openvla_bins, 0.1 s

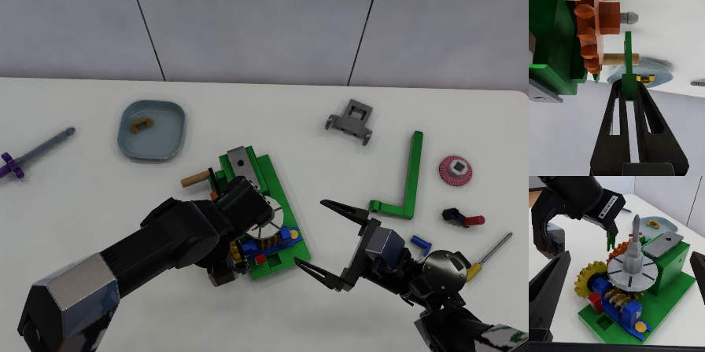R 78 87 726, -89 -42 17, 45 -83 33, 96. L -107 56 818, -17 -19 97, -93 35 -10, 10. Camera 894, 0 -38 -93

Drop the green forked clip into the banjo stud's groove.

128 128 128 128 128 128 255 129 128 130 135 125 128 0
